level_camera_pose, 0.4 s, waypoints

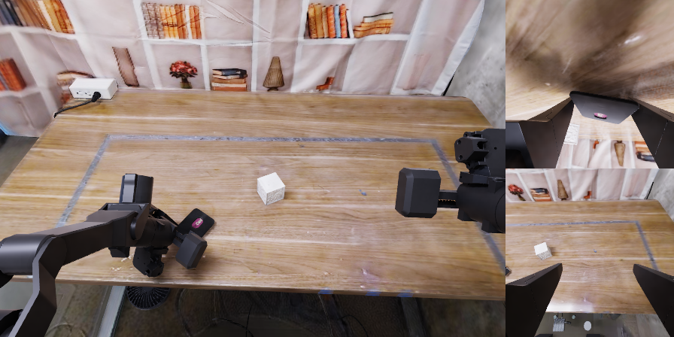R 286 353 293, 1 63 78, 100 2 -3, 86. L -151 627 365, 39 82 42, -80 8 59, 60. Camera 644, 0 73 68, 100 0 0
R571588323501563578600502497086 L462657341539582542420508559060

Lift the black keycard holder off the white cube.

L462657341539582542420508559026
